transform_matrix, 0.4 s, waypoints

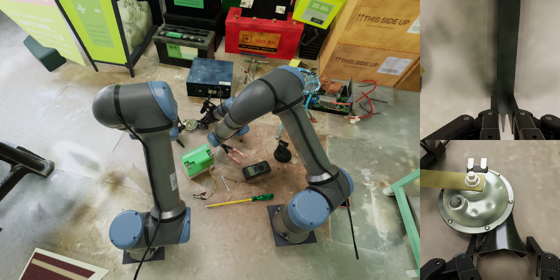R 628 32 20, 26 58 -77, 91 -41 0, 55. L 601 219 20, 23 16 -96, -57 82 1, 13. Camera -173 25 1060, 55 -3 -84, -10 -99 -3
right matrix: 0.323 0.910 0.260 0.628 0.703 -0.415 0.578 0.032 0.634 -0.005 -0.773 0.020; gripper: 0.055
left matrix: -0.788 -0.573 0.227 0.601 -0.548 0.820 0.165 0.219 -0.281 0.005 -0.960 0.020; gripper: 0.013

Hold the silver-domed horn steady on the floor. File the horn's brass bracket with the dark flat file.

right matrix: 0.325 0.909 0.260 0.628 0.702 -0.416 0.578 0.032 0.634 -0.005 -0.774 0.020; gripper: 0.078
left matrix: -0.789 -0.571 0.227 0.600 -0.547 0.821 0.164 0.218 -0.280 0.005 -0.960 0.018; gripper: 0.033
